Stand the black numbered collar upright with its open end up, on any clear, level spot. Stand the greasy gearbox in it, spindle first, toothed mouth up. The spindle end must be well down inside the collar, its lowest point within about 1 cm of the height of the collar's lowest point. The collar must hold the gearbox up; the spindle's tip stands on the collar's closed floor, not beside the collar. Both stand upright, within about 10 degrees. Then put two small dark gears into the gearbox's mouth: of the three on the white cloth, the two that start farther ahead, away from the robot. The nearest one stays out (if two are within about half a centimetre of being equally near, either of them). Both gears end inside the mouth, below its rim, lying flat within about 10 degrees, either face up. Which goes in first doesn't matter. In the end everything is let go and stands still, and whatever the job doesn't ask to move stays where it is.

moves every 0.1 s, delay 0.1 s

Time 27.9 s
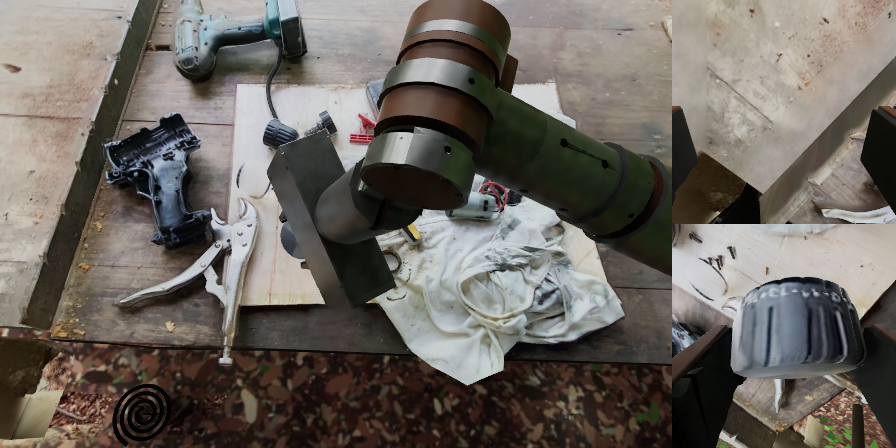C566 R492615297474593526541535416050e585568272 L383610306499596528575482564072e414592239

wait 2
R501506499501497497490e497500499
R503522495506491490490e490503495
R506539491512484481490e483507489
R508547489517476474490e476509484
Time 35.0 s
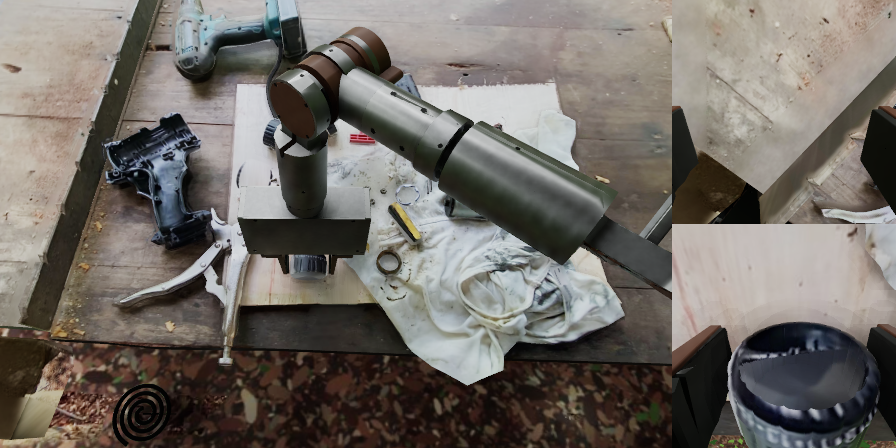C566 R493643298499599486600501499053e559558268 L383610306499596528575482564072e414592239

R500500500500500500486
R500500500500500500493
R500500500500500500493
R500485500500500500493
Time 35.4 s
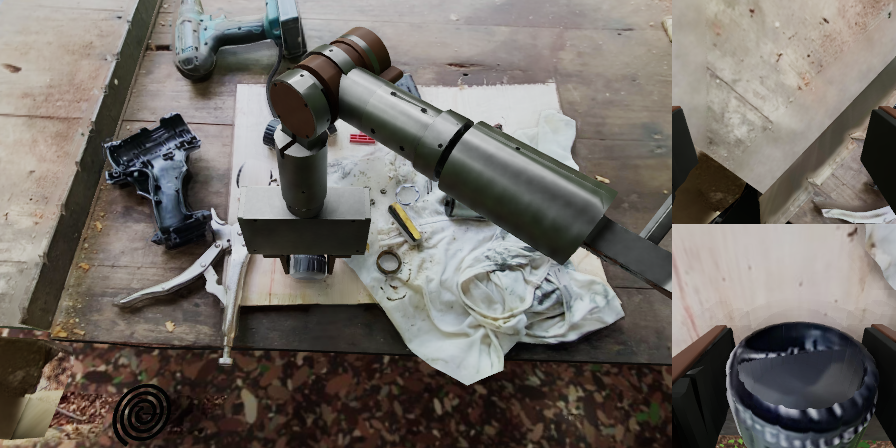C566 R493643298499599486600501499051e560558268 L383610306499596528575482564072e414592239

R500470500
R499476502508499501490
R498486504516497502490
R499490501518496502490
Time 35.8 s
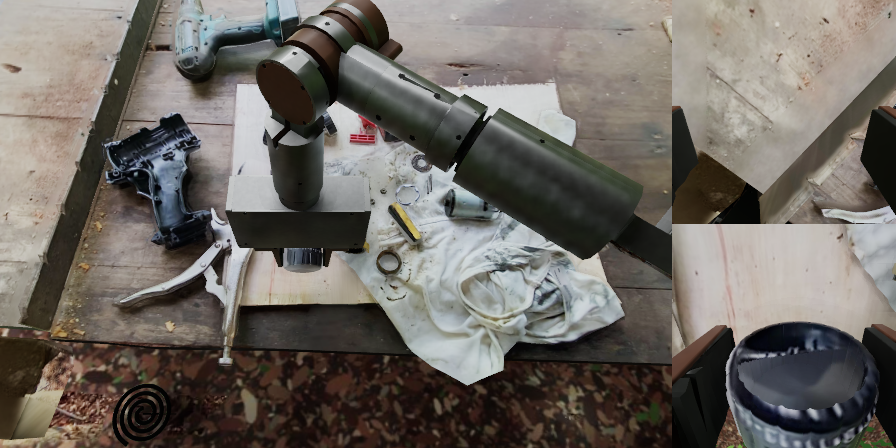C566 R492633298497600498600503502051e565560270 L383610306499596528575482564072e414592239

R499491501518497502490
R499490502518497502490
R499489501518497502490
R498489501518497502490
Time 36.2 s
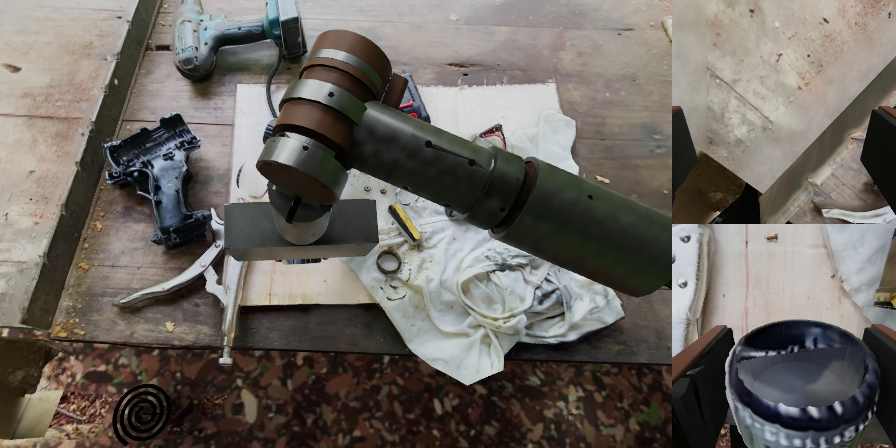C566 R491628299493596526600506507051e573565270 L383610306499596528575482564072e414592239

R498489502518497502490e511501503
R498489501517496502490e510500504
R498488501518496502490
R498488502518497502490
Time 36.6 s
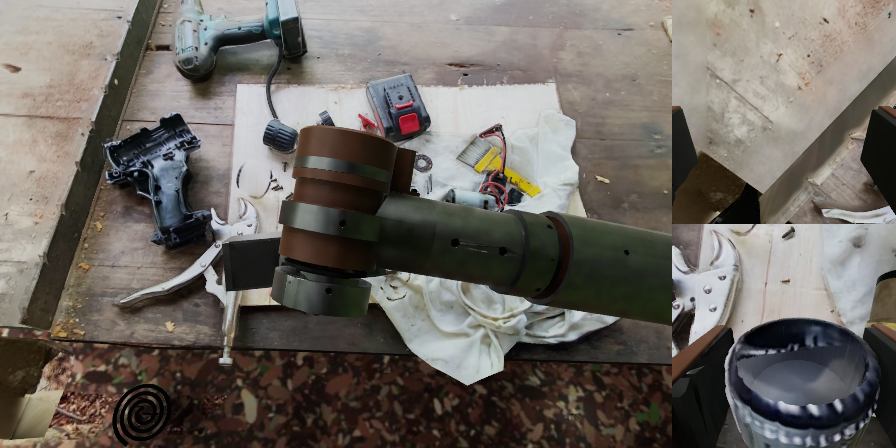C566 R490623300487585551599507513051e577567270 L383610306499596528575482564072e414592239

R498489501518497502490
R498489501518497502490
R497488500517497502490
R497488500518497502490
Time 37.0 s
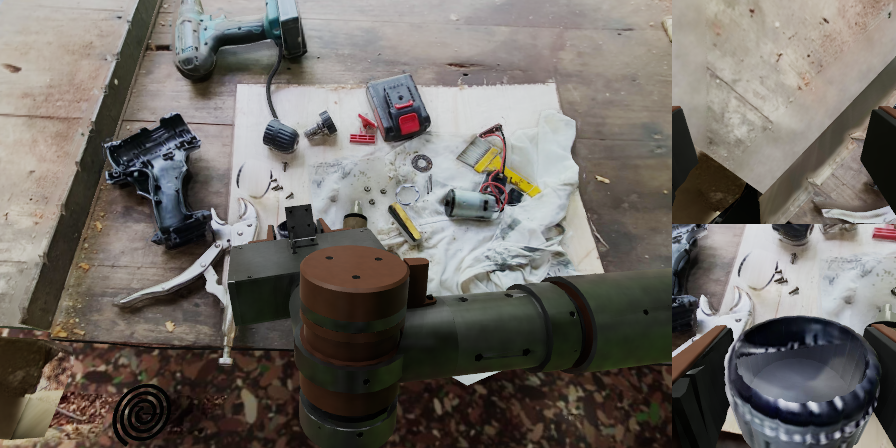C566 R490618301483570569598507518051e578568270 L383610306499596528575482564072e414592239

R498488500518497502490
R499494499509498501490
hold
hold
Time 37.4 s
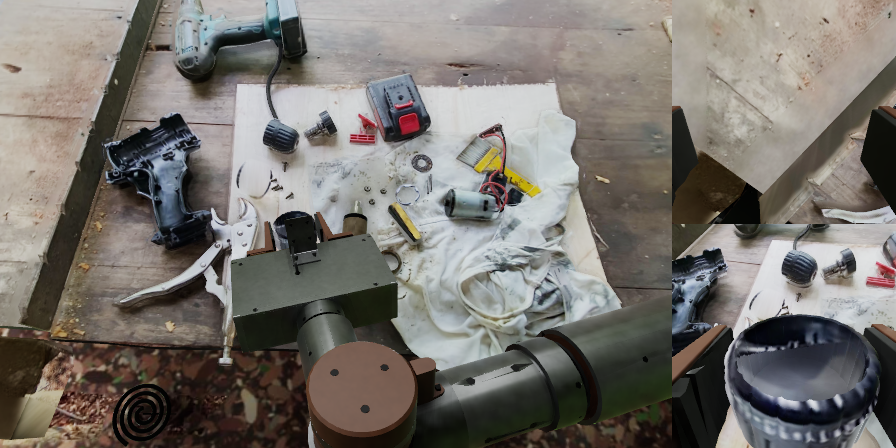C566 R490615301479556580597505522051e578569269 L383610306499596528575482564072e414592239

hold
R500504502502500500490e500502498
R502516506505502500490e498508493
R505529508509504501490e494515485
R506537507512504501490e492520479
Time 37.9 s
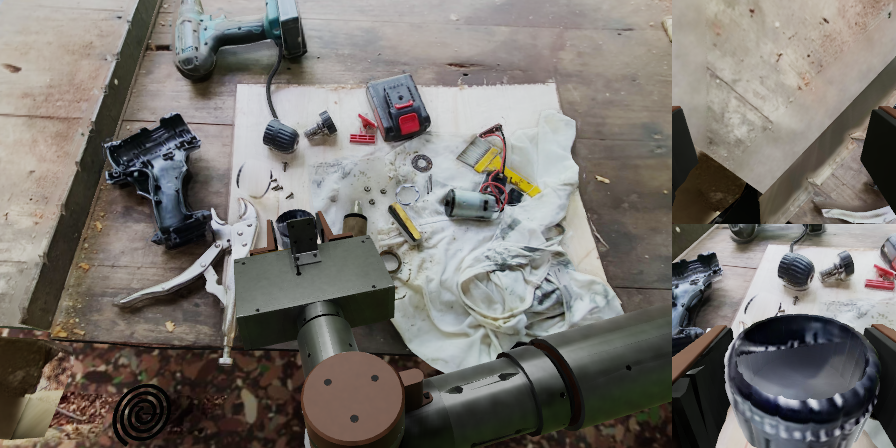C566 R490619304480550584598505520051e577572266 L383610306499596528575482564072e414592239

R504539503515501500490e490522475
R501535499517498500490e490522472
R497529494517494501490e491520473
R493524489514492501490e492517475
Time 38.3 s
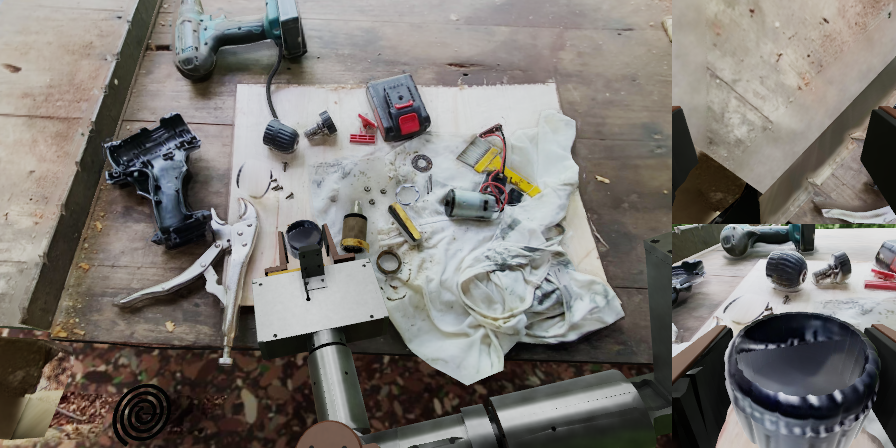C566 R491635305477524594597503523051e574581255 L383610306499596528575482564072e414592239

R493517488511493500490e493512480
R494509491507495500490e496507488
R498504496502498500490e499503496
hold
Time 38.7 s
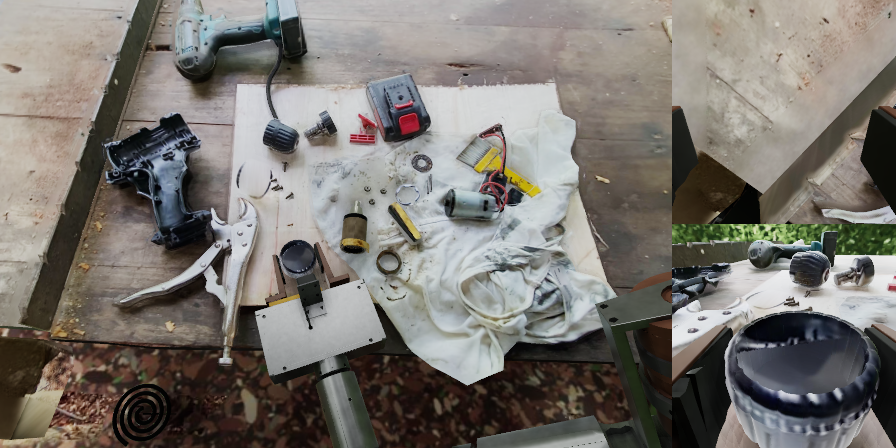C566 R489640302470514594595501530051e572585249 L383610306499596528575482564072e414592239

hold
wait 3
R500502500
R500503500
R500502500
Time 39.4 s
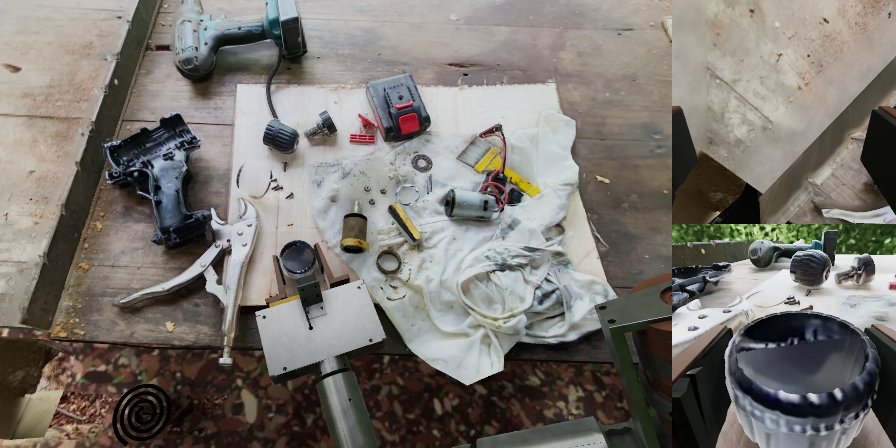C566 R489641302470514594595501530051e572585248 L383610306499596528575482564072e414592239

R500502500e505506494
R500502500e506507492
R501503499
R501503500
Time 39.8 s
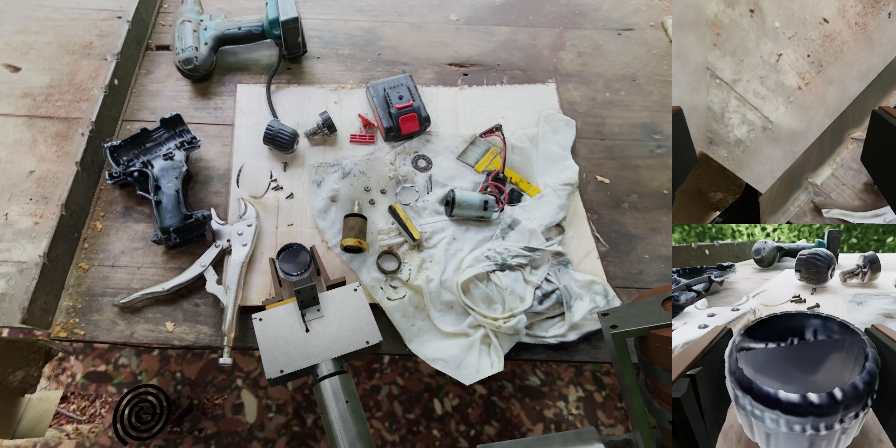C566 R488641301470514594595502530051e572587246 L383610306499596528575482564072e414592239

R500503500
R500503500
R500502500e504505494
R500500500
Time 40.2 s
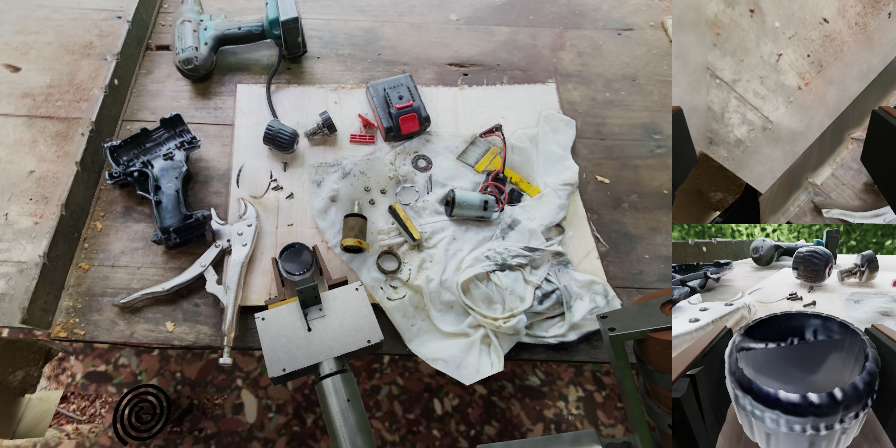C566 R488642301470514594595501531051e572587245 L383610306499596528575482564072e414592239

R500500500
hold
hold
R500500500501500500516
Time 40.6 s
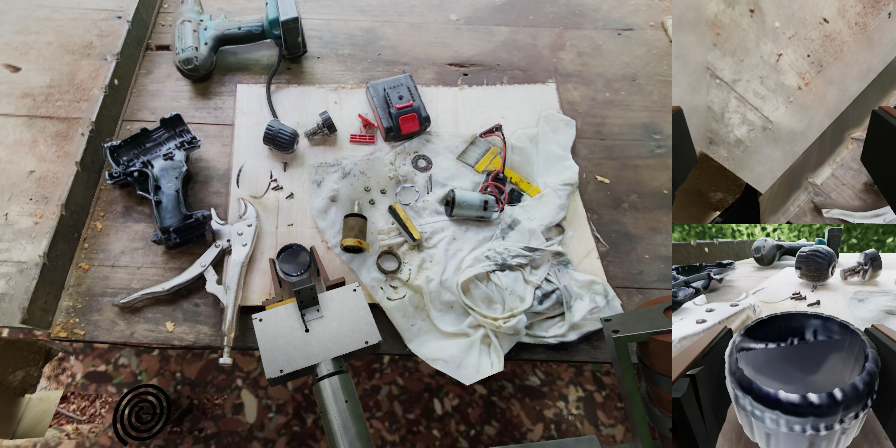C566 R488642301470514594595502530051e573588244 L383610306499596528575482564072e414592239

R500500500501500500516
hold
hold
hold
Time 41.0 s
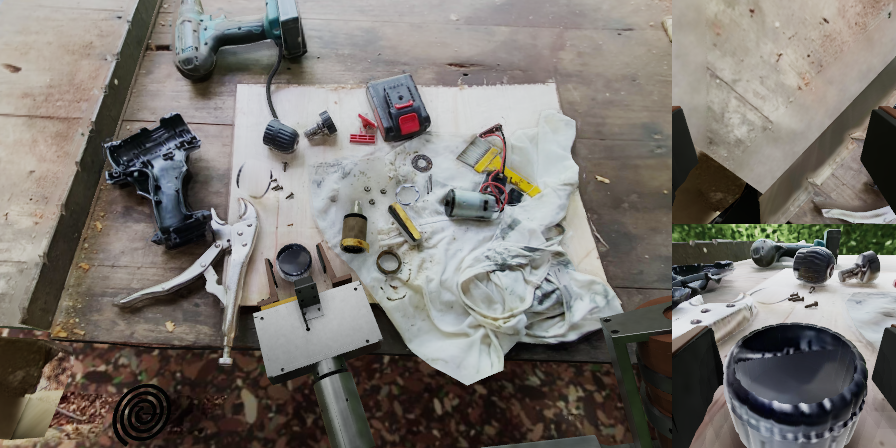C566 R488642302470513594595501530066e574588246 L383610306499596528575482564072e414592239

hold
R500483500
R500466500
R516465510492502500500
R537472520485505499500
R524483515492504500500
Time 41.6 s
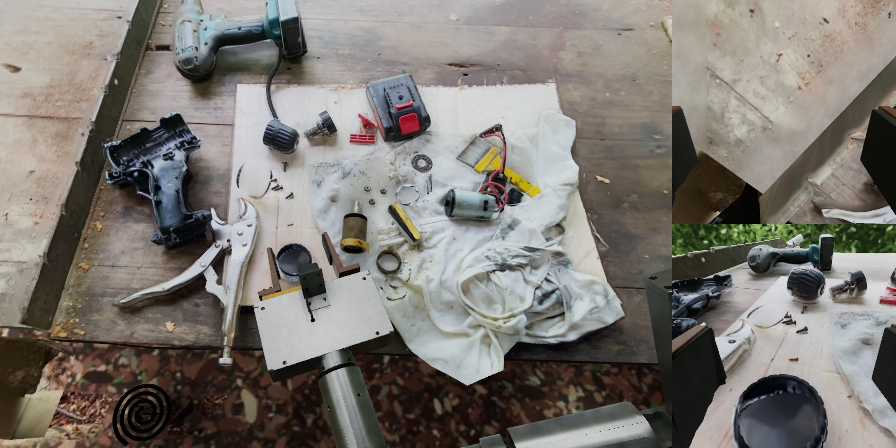C566 R495629304473525593596504527066e581585254 L383610306499596528575482564072e414592239

R506495506
hold
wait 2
R503501502498501499500e500499501
R510503509494506498500e500499501
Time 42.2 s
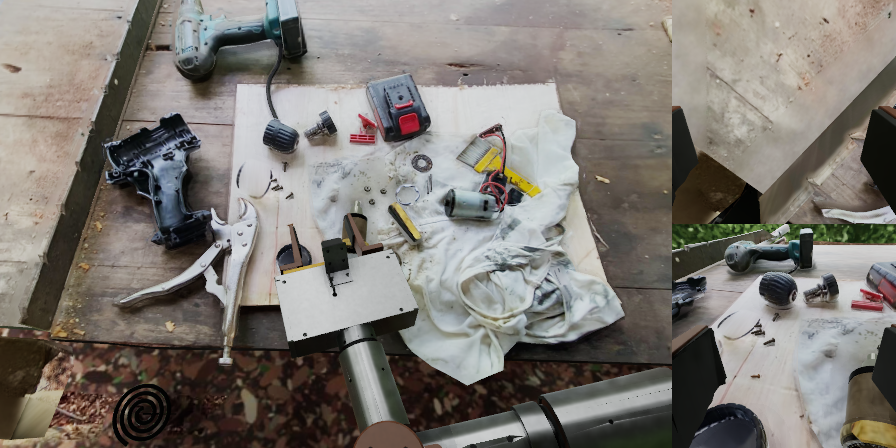C566 R497628306475528593597504525066e585582258 L383610306499596528575482564072e414592239

R519506516489512496500e497498501
R524509517483516495500e496497502
R525510514478517496500e495496503
R521509508474515498500e496495505
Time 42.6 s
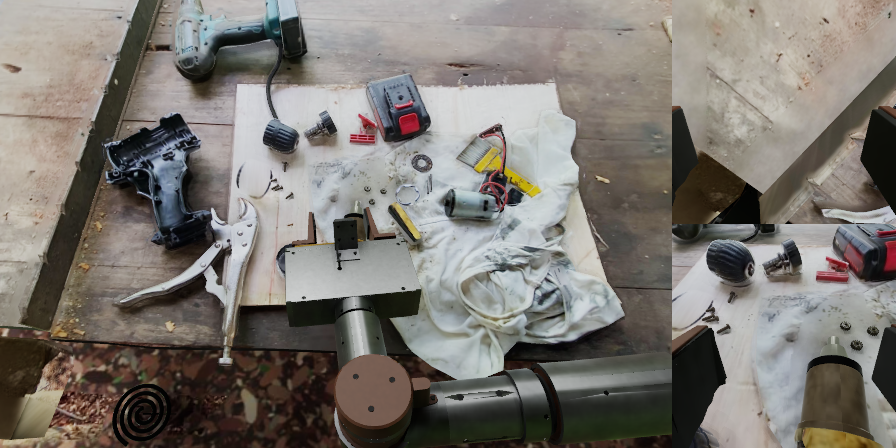C566 R507632313498552586600499503066e584581259 L383610306499596528575482564072e414592239

R515505501472512500500e496495505
R508500495472509502500e496495505
R501495492474506504500e496494506
R497491492478503506500e497495505
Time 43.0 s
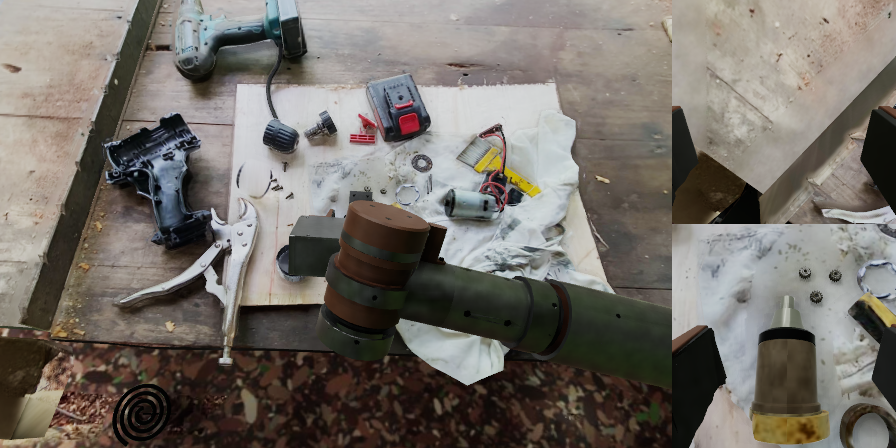C566 R510633311507583555599498490066e582579261 L383610306499596528575482564072e414592239

R495489494484501506500e499496504
R496493497491500504500e499498503
R498497499497500502500e500499501
hold
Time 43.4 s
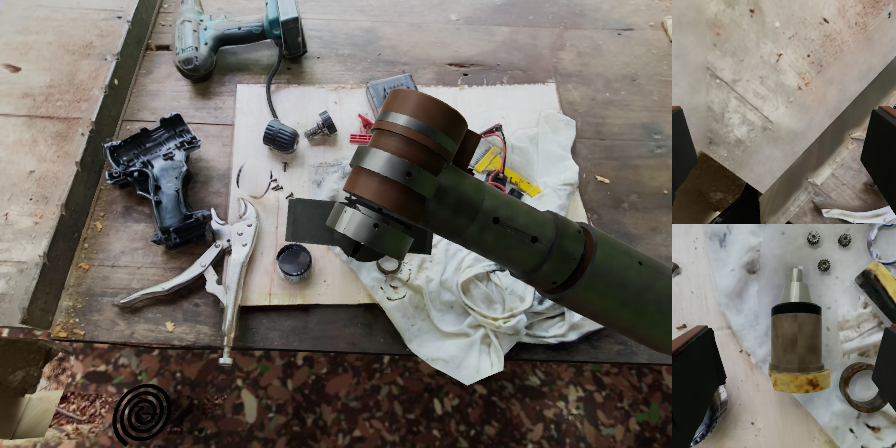C566 R509630309503591542600502490066e581578262 L383610306499596528575482564072e414592239

hold
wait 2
R501505502
R502510503
R502511503500501499493
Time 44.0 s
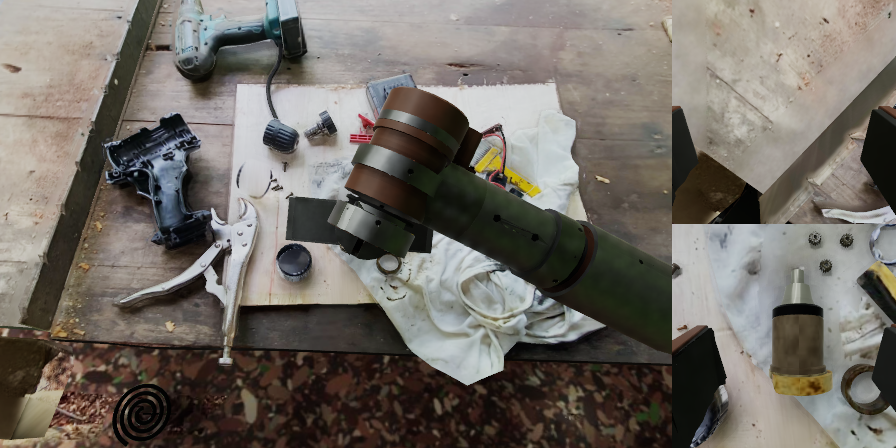C566 R509631309502591542599502490066e582578262 L383610306499596528575482564072e414592239

R501512502500501499493
R500511502500500500492
R501511502500500500493
R501512502500500500495
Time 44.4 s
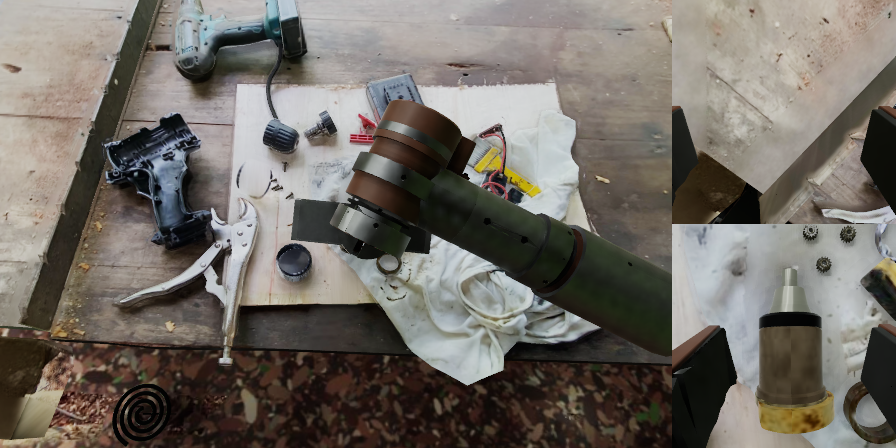C566 R510637311504591542599501489055e582579261 L383610306499596528575482564072e414592239

R501512502
R501512501
R501512501
R501506500500501500493
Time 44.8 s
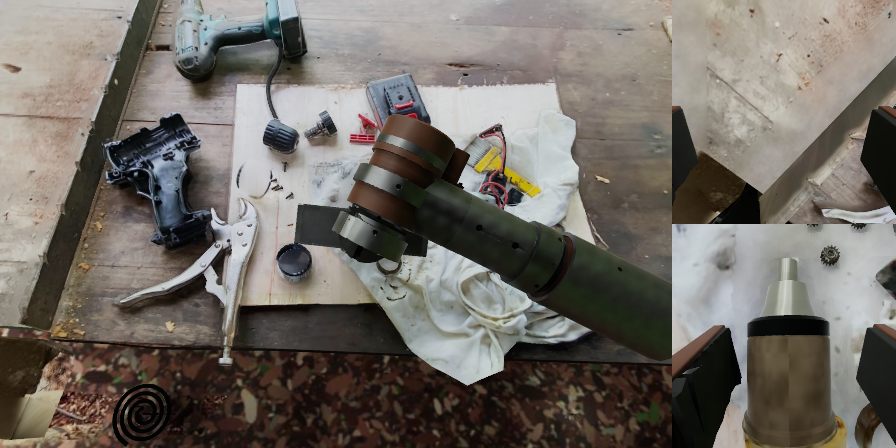C566 R511642312504591542599501489052e582580260 L383610306499596528575482564072e414592239

R500501500500501500493
R499500500500500500485
R499500500500500500485
R500500500500500500485
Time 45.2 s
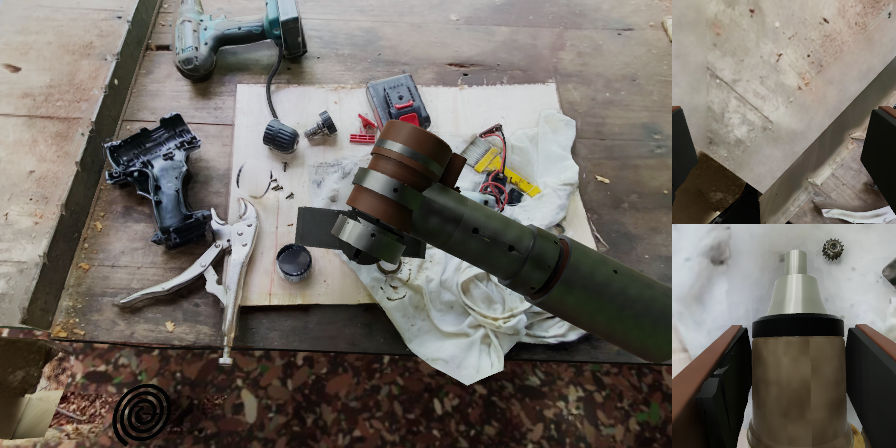C566 R511642312504591542599501489038e582580260 L383610306499596528575482564072e414592239

R500500500500500500493
R500500500500500500493
R500476500500500500493
R500452500
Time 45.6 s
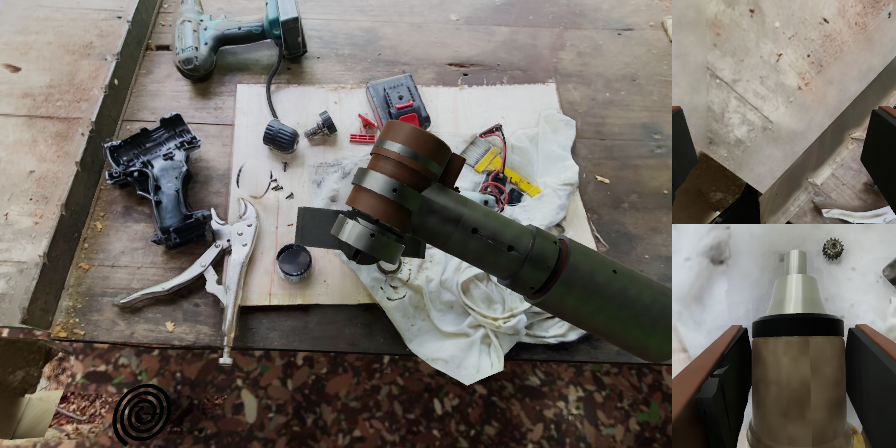C566 R511641312505591542599500488038e581580260 L383610306499596528575482564072e414592239

R480456493496504506490
R462468484492509511490
R475483489495505507490
R493496498
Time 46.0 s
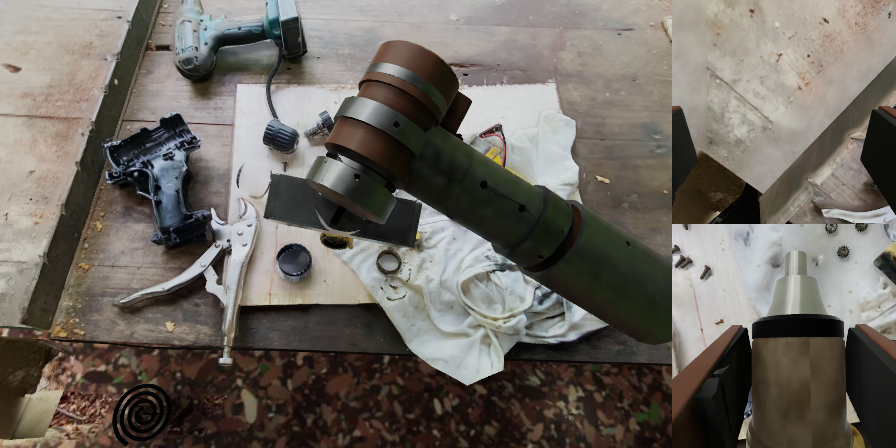C566 R501624307498594534598509481038e576576263 L383610306499596528575482564072e414592239

hold
hold
hold
hold
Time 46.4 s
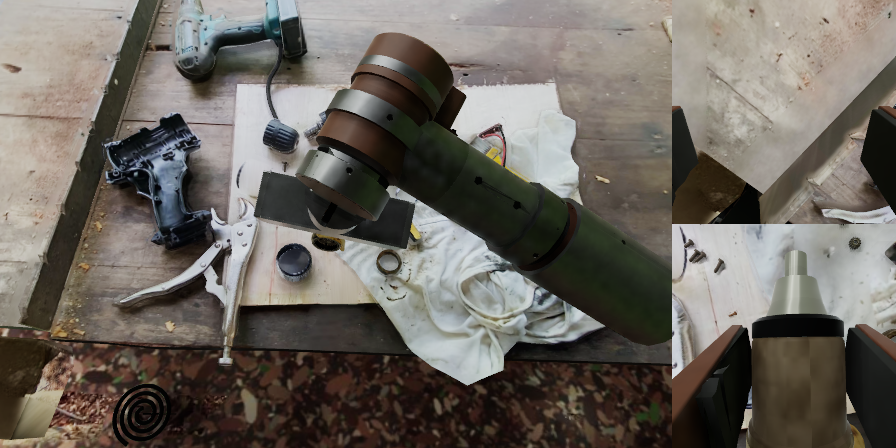C566 R501624307499594534598509481038e574576262 L383610306499596528575482564072e414592239

R497502496498501502490e499502498
R488507487494504508490e499507492
R477512476487507515490e498514485
R469513467481511521490e497520477
R464510464477516526490e498524471
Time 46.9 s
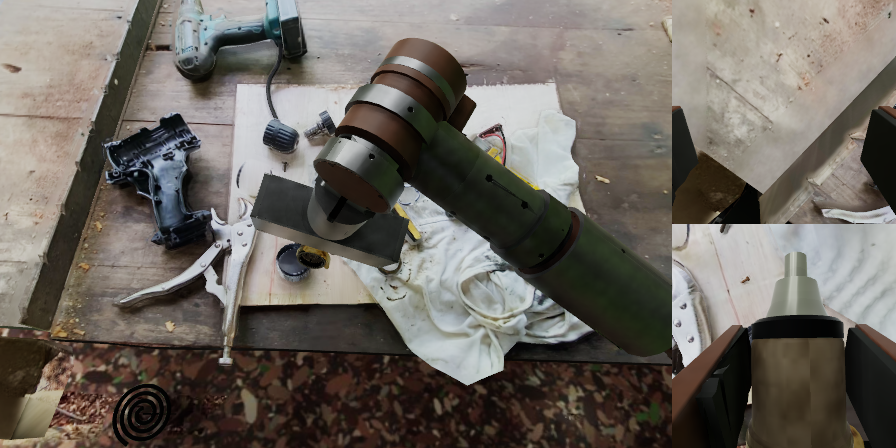C566 R493628298481597517592524467038e574581256 L383610306499596528575482564072e414592239

R463505466474520529490e499526465
R467498475473525530490e499527461
R475494487472528531490e500526458
R488493500471530530490e501523457
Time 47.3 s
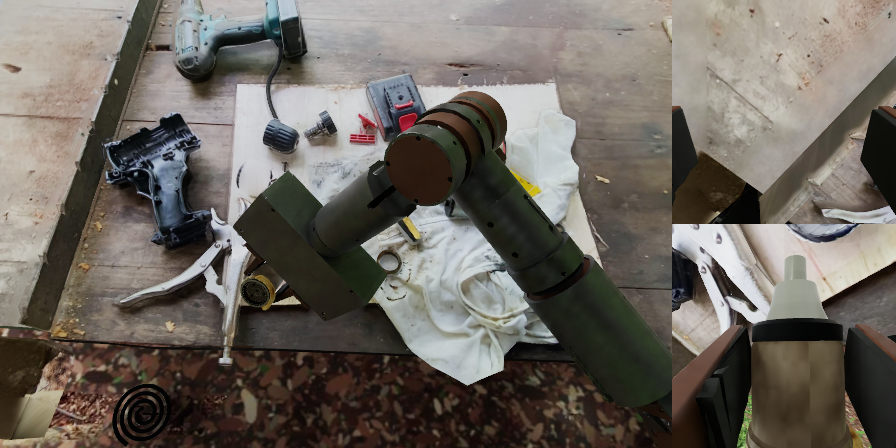C566 R479627288445584495563537431038e574590243 L383610306499596528575482564072e414592239

R502495512472532526490e501520458
R514498520475532523490e502517460
R523503522479529520490e503514463
R528508521483524515490e503510469
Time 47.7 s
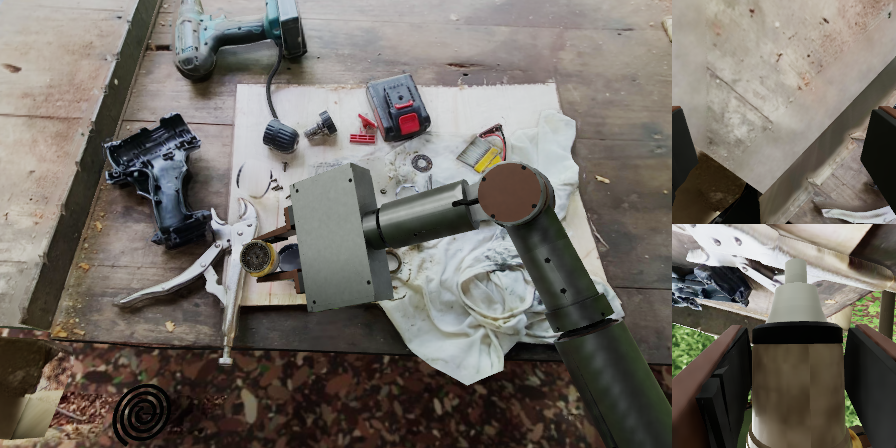C566 R482624297414552504504514401038e575599225 L383610306499596528575482564072e414592239

R526508516487518510490e502506478
R517506509493511506490e501504486
R506503502497504502490e500501494
hold
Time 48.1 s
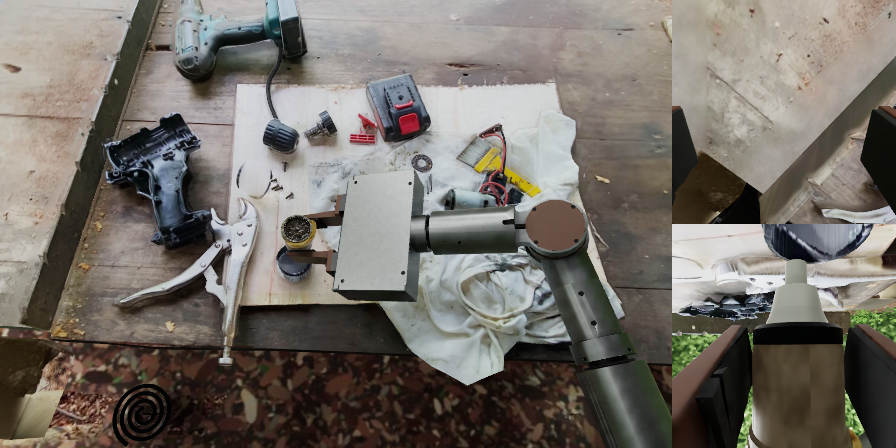C566 R490627302411544514485500401038e576601218 L383610306499596528575482564072e414592239

hold
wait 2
R500507500e501500500
R502522500500500499490e502501500
R502524499e502501499
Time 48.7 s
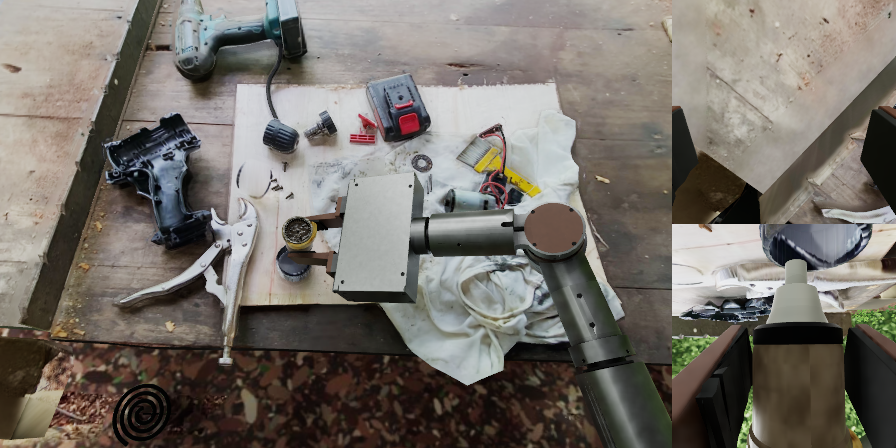C566 R490630302411544514485500401038e576601217 L383610306499596528575482564072e414592239

R501511499e501500500
R501502500
hold
hold
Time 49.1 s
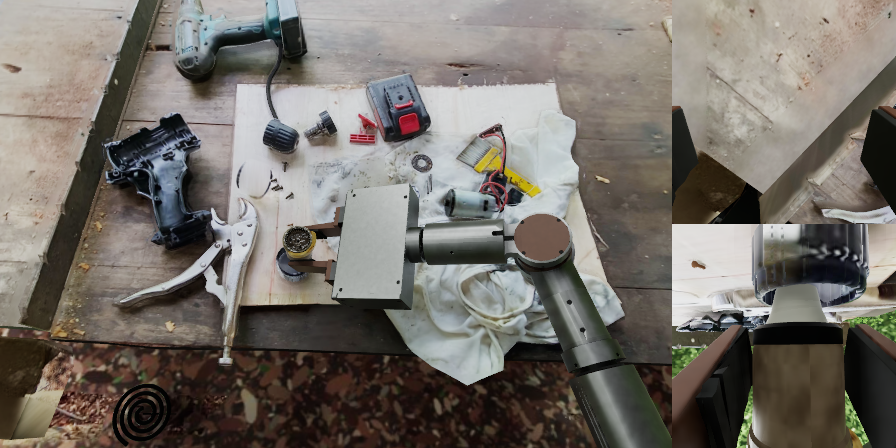C566 R490634301411544513485499401038e577602217 L383610306499596528575482564072e414592239

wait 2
R499501499
R498501499
R498501499
R498500499e511502504
R498501499e514503504
R499502499
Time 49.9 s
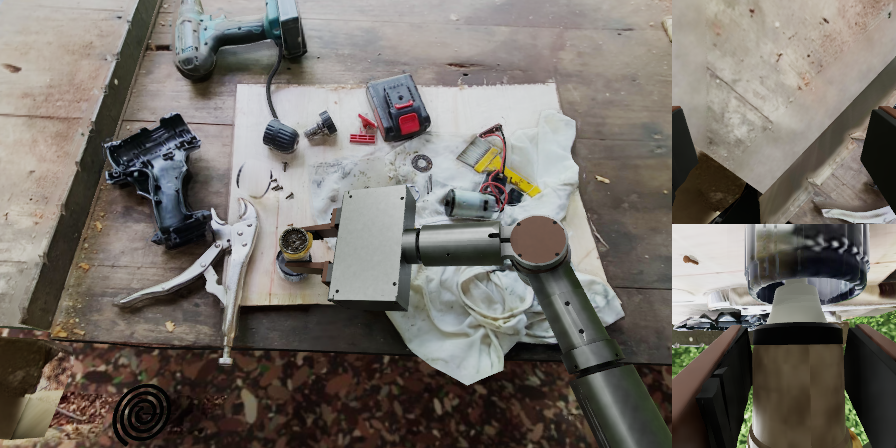C566 R489634301411544514485500401038e578602217 L383610306499596528575482564072e414592239

hold
R498501499
R498501499
R498501499e509501504
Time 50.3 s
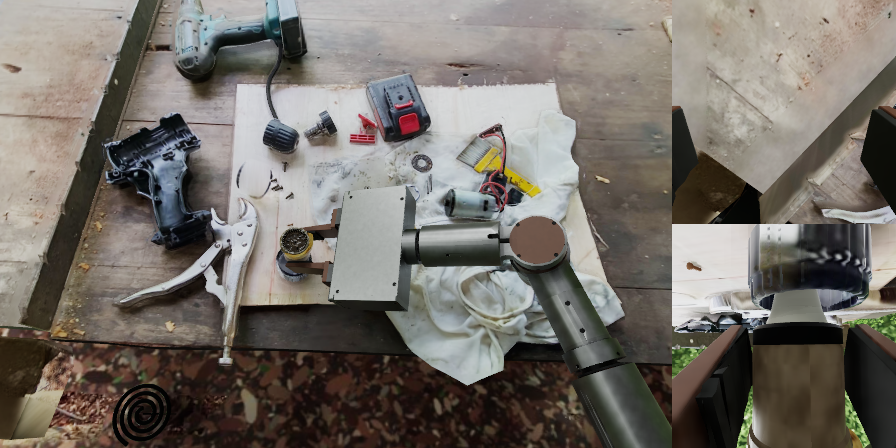C566 R489635301412545513485500401038e580602218 L383610306499596528575482564072e414592239

R498501499e511501504
R499502499
R499501500
R499501500
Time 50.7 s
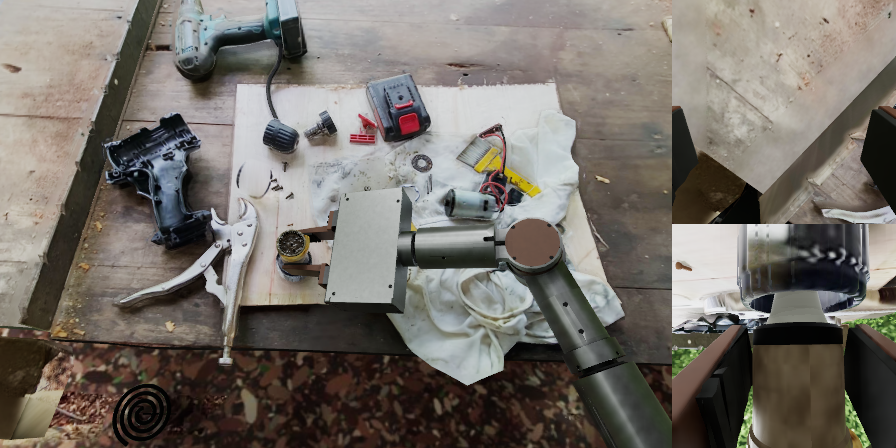C566 R488635300411545513485500401038e582602219 L383610306499596528575482564072e414592239

R500502500
R500503500
R500503500e507501503
Re509501504
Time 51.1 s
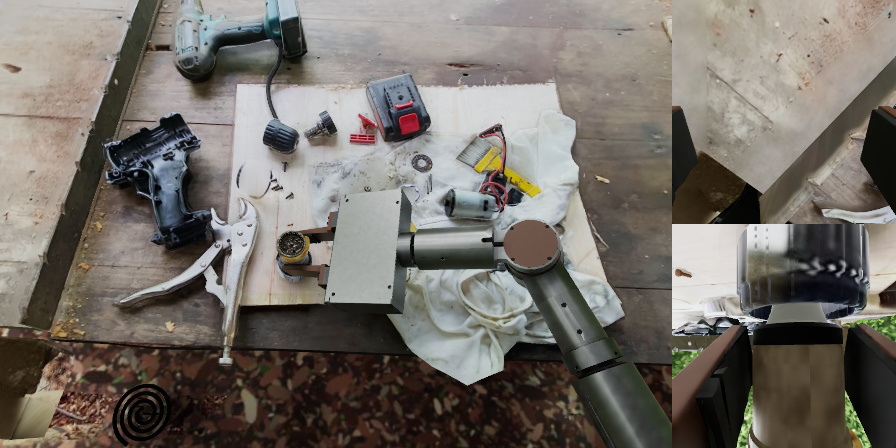C566 R487636300411544513485500401038e582602219 L383610306499596528575482564072e414592239

R501502500
R501502500
R500502500
R500503500
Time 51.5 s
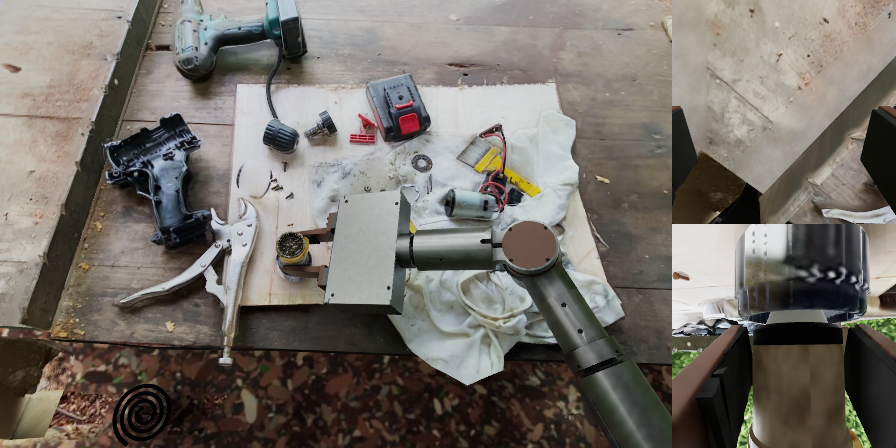C566 R487636300411544513485500401038e584603220 L383610306499596528575482564072e414592239

R500502500
hold
hold
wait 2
R500500500500500500526
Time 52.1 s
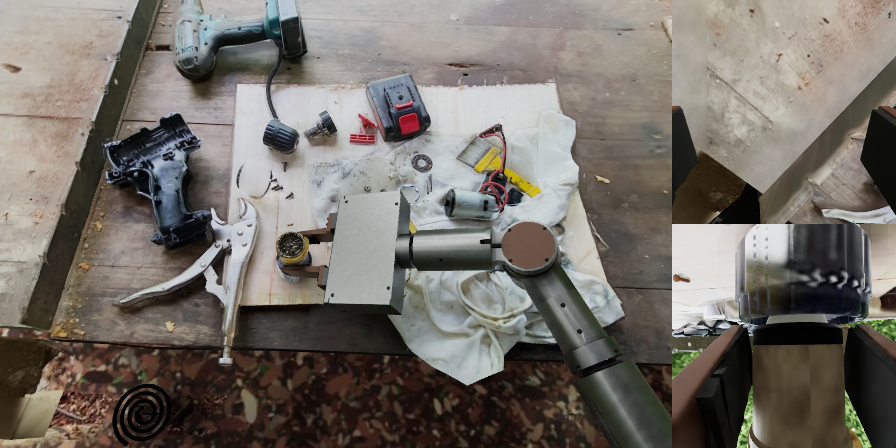C566 R487637300411544513485499401038e584603220 L383610306499596528575482564072e414592239

R500500500500500500526
R500500500500500500510
hold
hold
